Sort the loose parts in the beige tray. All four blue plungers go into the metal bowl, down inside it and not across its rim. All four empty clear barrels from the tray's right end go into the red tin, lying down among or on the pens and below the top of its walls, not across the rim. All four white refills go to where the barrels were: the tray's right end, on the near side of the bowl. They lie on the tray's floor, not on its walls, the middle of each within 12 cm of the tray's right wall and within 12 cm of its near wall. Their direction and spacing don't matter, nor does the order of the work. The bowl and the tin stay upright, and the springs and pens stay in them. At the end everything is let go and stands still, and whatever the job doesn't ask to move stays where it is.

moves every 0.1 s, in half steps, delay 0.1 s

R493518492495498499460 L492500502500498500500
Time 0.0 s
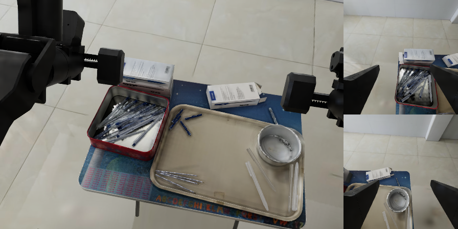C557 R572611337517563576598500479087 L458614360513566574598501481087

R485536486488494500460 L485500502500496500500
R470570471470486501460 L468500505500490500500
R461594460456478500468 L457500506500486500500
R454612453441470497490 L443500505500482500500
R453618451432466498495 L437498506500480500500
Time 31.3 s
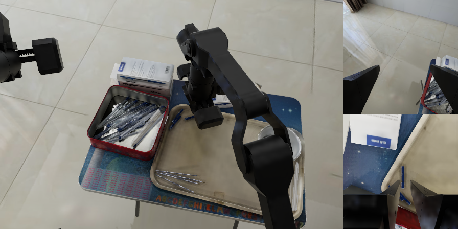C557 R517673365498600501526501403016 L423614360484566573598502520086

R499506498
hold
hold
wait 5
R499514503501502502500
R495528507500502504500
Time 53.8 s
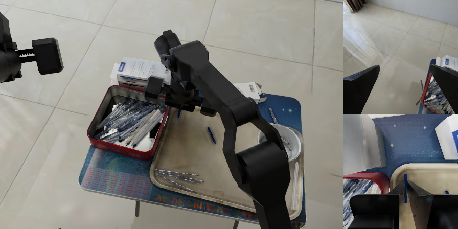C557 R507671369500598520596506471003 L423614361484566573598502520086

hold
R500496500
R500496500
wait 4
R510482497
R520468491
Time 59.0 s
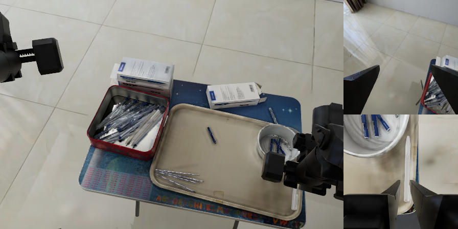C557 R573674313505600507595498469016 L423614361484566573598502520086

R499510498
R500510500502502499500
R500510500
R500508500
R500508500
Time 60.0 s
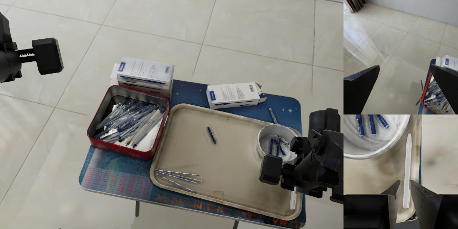C557 R573678313505600508595498469016 L423614361484566573598502520086

R497508499
R496506500
R498506501
R500508500
R500500500
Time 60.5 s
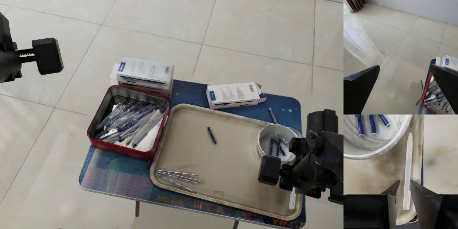C557 R572679313506599508595497469016 L423614361484566573598502520086

R500500500
hold
hold
hold
R499502498500500500484
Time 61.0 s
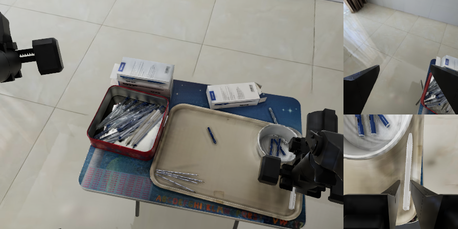C557 R572679313506600508595497469016 L423614361484566573598502520086

R499502498500500500484
R500502500500500500494
R500500500500500500495
R500502500500500500495
R500486496
R500470493
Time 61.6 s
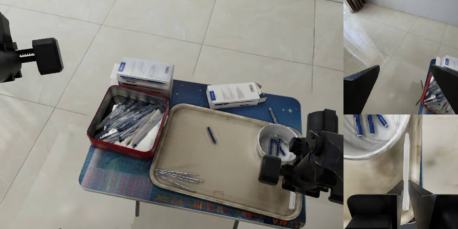C557 R573679313506599509595497468005 L423614361484566573598502520086

R502460492
R504458486
R502474492
R501490497
hold
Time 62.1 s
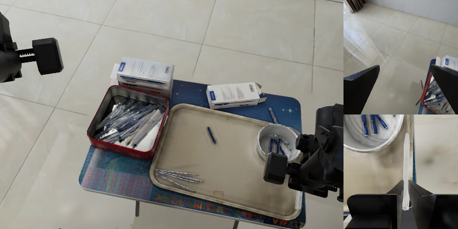C557 R573671311506599508595497468005 L423614361484566573598502520086

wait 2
R497482502
R492462502
R456454520501502502495
R421458531500506504495
R396470548504510507495
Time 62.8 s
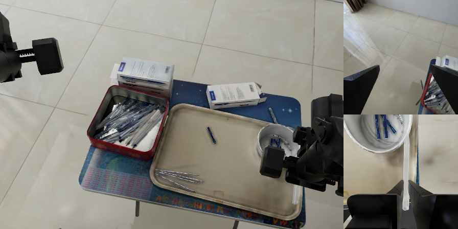C557 R567665313505600508595498468005 L423614361484566573598502520086

R387482551502512508495
R381492554503512510495
R381494554503514510495
R383498553503516510495
R381498554503516510495
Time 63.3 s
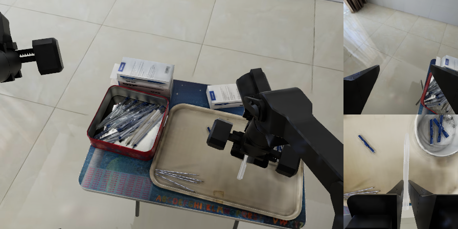C557 R536661328499599511590505457005 L423614361484566573598502520086

R381498554503516512495
R382496556503516512495
R384496555503516510495
R381496554502514508495
R383496553502514508495
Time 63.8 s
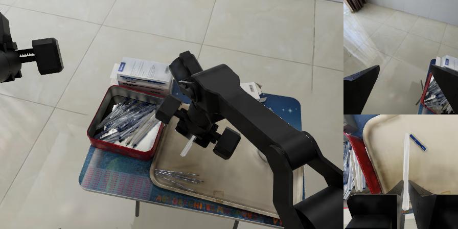C557 R506661341492599513582514445005 L423614361484566573598502520086

R384496555502512508495
R389504552503508505495
R395512546
R431538533
R464556518
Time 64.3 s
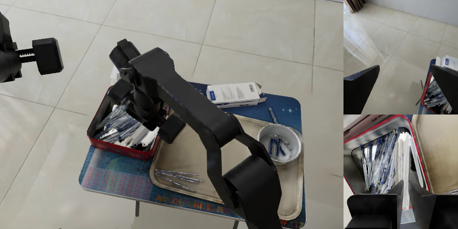C557 R480664352490598515579518441005 L423614361484566573598502520086

R490554510
R495540503
R498516501500500500514
R501506502500500500512
R501498502500500500511
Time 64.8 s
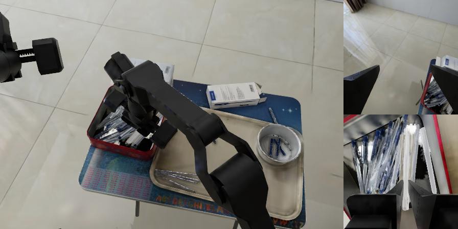C557 R479674353490598515579517441021 L423614361484566573598502520086

hold
hold
hold
hold
hold
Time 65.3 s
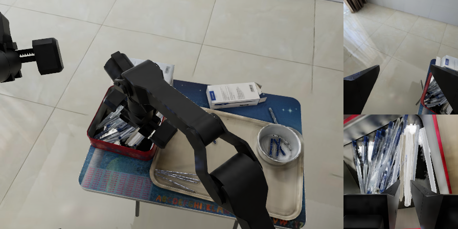C557 R479673354490598515579517441016 L423614361484566573598502520086

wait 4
R500480500
R500458500
R537450516499488498500
R574456532496476498500
R603476547494464494500
R611494552494458494500
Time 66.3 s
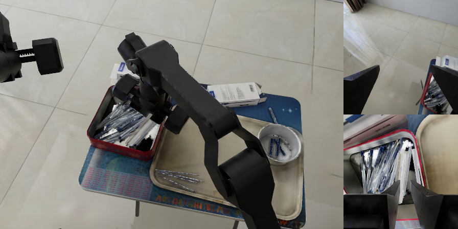C557 R492664359490599511586514451016 L423614361484566573598502520086

R581528536494466494500
R549548525497478495500
R514552508499490498500
R505540504
R500520500
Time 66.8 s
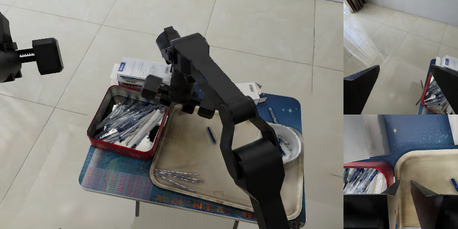C557 R504674365491599507594511468016 L423614361484566573598502520086

R500504500
hold
hold
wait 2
R518500487498490497500
R537502476497480495500
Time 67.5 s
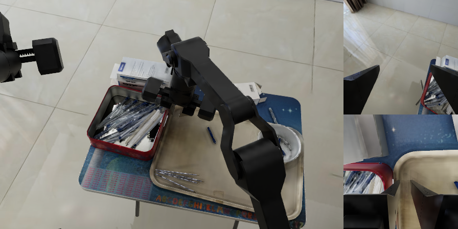C557 R504674364491599506594510468016 L423614361484566573598502520086

R563502461498452489500
R580504451498432485500
R580504451495430484500
R574504455496438486500
R554502466499460491500
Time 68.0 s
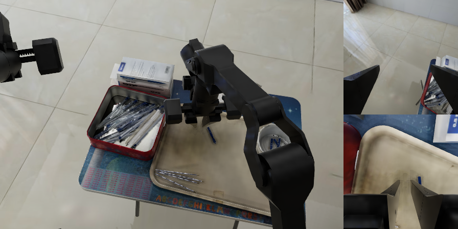C557 R522674353499600500598501518016 L423614361484566573598502520086

R537502476500476496500
R517500490499492498500
R505498497
hold
hold
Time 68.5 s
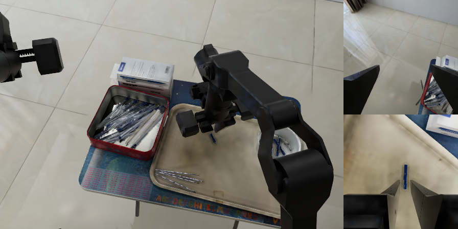C557 R526674350501600500596499529016 L423614361484566573598502520086

hold
R501514502
R503528501
R503530501
R503526501
R500512500
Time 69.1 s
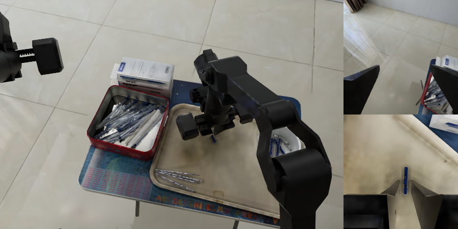C557 R526678350501600500596499528016 L423614361484566573598502520086

R500504500
R502502499
hold
R501502497500500500484
R500502500500500500484
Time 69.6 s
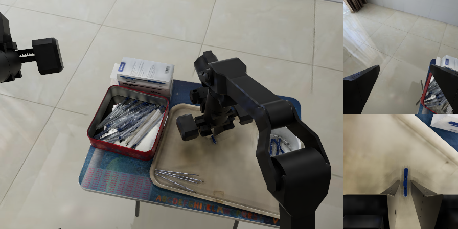C557 R527679351501600500596499528005 L423614361484566573598502520086

R501502497500500500495
hold
hold
hold
R500486500
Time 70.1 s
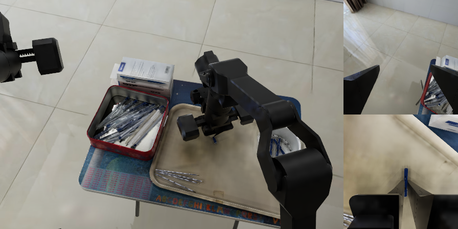C557 R527679350501600501596499528003 L423614361484566573598502520086

R500472500
R500458500
R500454500
R499470503
R499488503
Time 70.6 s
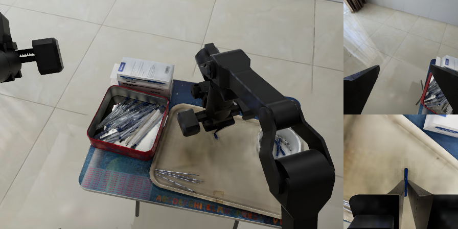C557 R527672350501600500596499528003 L423614361484566573598502520086

hold
R499496503
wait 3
R508480498
R516464495
R556460484
R592466472499502498497
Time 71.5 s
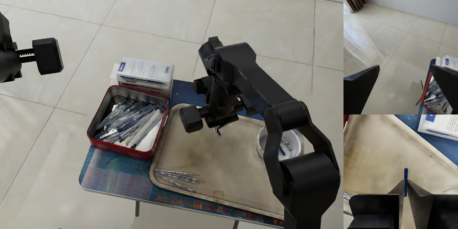C557 R531666349500600501596499528003 L423614361484566573598502520086

R618482464499504498497
R622492464500504500497
R620508463500504500497
R617514467501506497497
R578540478
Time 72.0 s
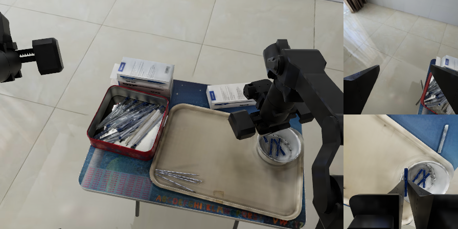C557 R561665340500600500597500525003 L423614361484566573598502520086

R542560489
R512556497
R504540500
R500518500500500500514
R500508500498500501514
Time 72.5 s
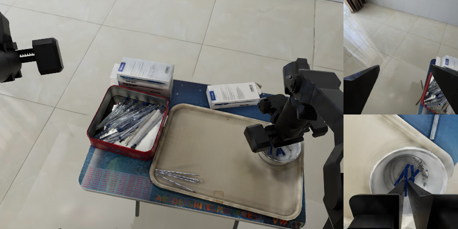C557 R566675339501600500597498524004 L423614361484566573598502520086

R500502500500500500513
hold
hold
hold
hold
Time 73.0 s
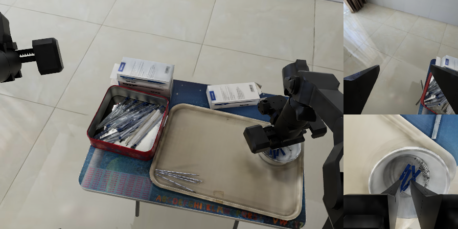C557 R566676339501600500597499524016 L423614361484566573598502520086

hold
hold
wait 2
R500482500500500500523
R499462498500500500523
R486434496500494500511
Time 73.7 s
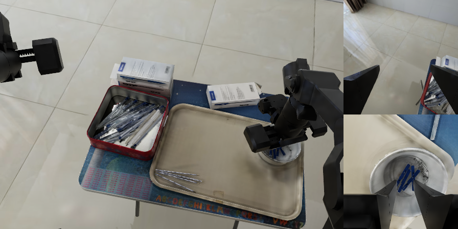C557 R566673339501600501597499524035 L423614361484566573598502520086

R472418491500486500500
R428444479500468500500
R394482469500456500500
R375504463498444501500
R378502464498440501500
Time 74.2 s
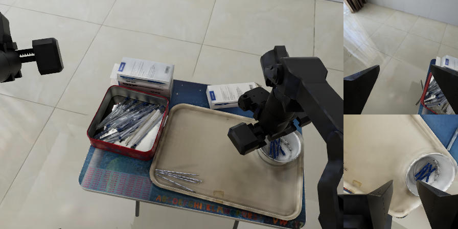C557 R547662333501600500586499551038 L423614361484566573598502520086

R378500464500436500500
R379500466500436500500
R379500466500440500500
R378502464500444500500
R386514466500452500500
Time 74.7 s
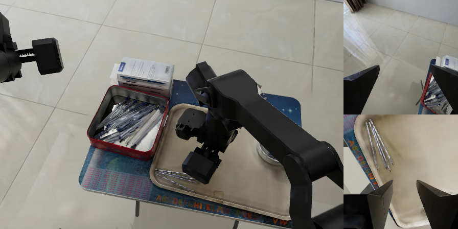C557 R516662324500600500548500588038 L423614361484566573598502520086

R393524471500460500500
R435546484500478500500
R471562494500492500500
R497556502
R498538501
